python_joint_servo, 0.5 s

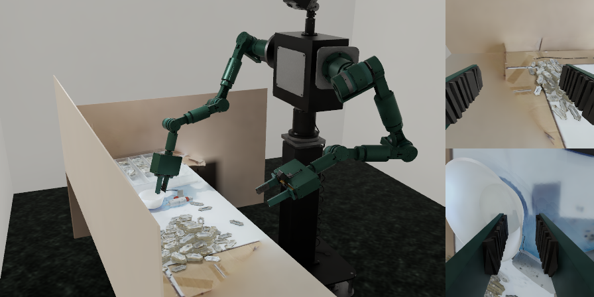R joints -58 97 102 -48 -2 59 64, 575 -137 47, 31 21 -93, -77 -52 -37, 28. L joints 117 99 -91 -122 26 28 -23, 352 468 263, 93 0 -38, 1 -100 3, 80. Camera 944 1679 916, -32 -88 -34, -94 34 0
right.servo_j([-1.012, 1.697, 1.774, -0.838, -0.036, 1.028, 1.121])
right.gripper.move(0.028)
left.servo_j([2.050, 1.720, -1.590, -2.130, 0.451, 0.485, -0.404])
left.gripper.move(0.080)

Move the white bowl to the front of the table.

right.servo_j([-1.001, 1.694, 1.774, -0.798, -0.036, 1.000, 1.120])
